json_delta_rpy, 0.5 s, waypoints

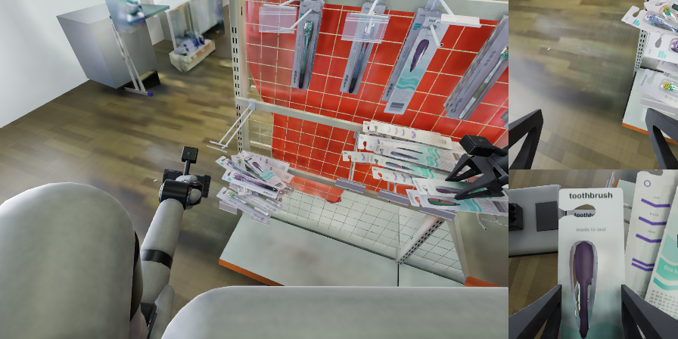R 435 -402 858, 1 54 -84, 100 -9 -4, 46. L 598 272 695, 75 12 -66, -3 -98 -21, 89. Base. Camera 62 60 1305, 69 0 -72, 1 -100 0

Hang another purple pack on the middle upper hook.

{"right": {"position": {"x": -2.0, "y": -2.0, "z": 4.0}, "rotation": {"roll": -0.8, "pitch": 0.2, "yaw": 0.3}, "grip": 0.46}, "left": {"position": {"x": -0.6, "y": 0.0, "z": 0.4}}}
